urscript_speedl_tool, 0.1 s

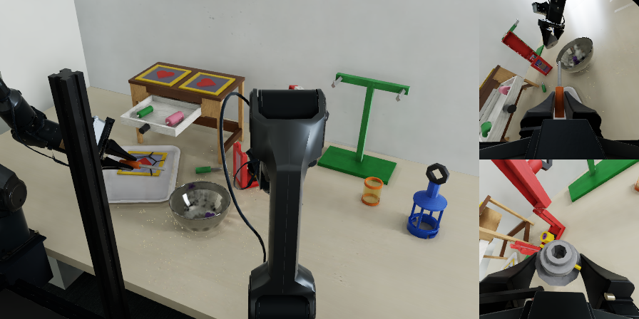R 78 618 869, 4 60 80, 65 59 -48, 72. L -253 586 888, 86 49 13, -23 60 -76, 16. Camera 706, 0 54 84, 100 0 0

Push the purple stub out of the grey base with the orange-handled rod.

speedl(in_tool([0.024, 0.104, 0.018, -0.02, 0.05, -0.67]), a=5) # right
rq_move(175) # right
speedl(in_tool([0.000, 0.000, 0.000, 0.00, 0.00, 0.00]), a=5) # left
rq_move(255) # left
